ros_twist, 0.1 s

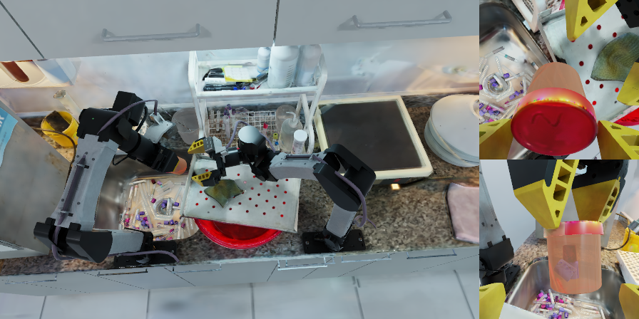R 200 119 235, -15 99 -2, 99 15 9, 80. L 199 193 267, 9 -39 -91, -58 -77 28, 58. Camera -197 -5 967, 48 -1 -88, -6 -100 -2

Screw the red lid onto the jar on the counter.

right_twist: {linear: {x: 0.031, y: -0.170, z: 0.008}, angular: {x: 0.04, y: 0.00, z: 0.02}}
right_gripper: {position: 0.080}
left_twist: {linear: {x: 0.055, y: 0.272, z: -0.047}, angular: {x: 0.51, y: -0.26, z: 0.08}}
left_gripper: {position: 0.040}
